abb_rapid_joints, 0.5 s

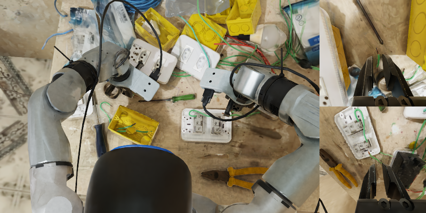R joints -102 -58 109 -2 65 52 35, 280 -170 92, -1 0 -100, 94 -34 -1, 12. L joints -90 32 -119 41 -38 -7 -55, 323 79 14, -9 -18 -98, -89 46 0, 14. Camera 17 -15 883, 30 2 -95, 7 -100 0
T_ROB_R: MoveAbsJ [-102.4,-57.7,109.0,-2.2,64.8,52.1,34.9], vmax, fine, tool0;
T_ROB_R: g_MoveTo 11.7;
T_ROB_L: MoveAbsJ [-90.1,31.6,-119.3,40.6,-37.9,-7.3,-55.2], vmax, fine, tool0;
T_ROB_L: g_MoveTo 13.8;

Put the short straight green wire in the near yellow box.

T_ROB_R: g_MoveTo 10.6;
T_ROB_L: MoveAbsJ [-89.6,31.2,-119.7,41.4,-36.5,-7.3,-55.6], vmax, fine, tool0;
T_ROB_L: g_MoveTo 13.5;
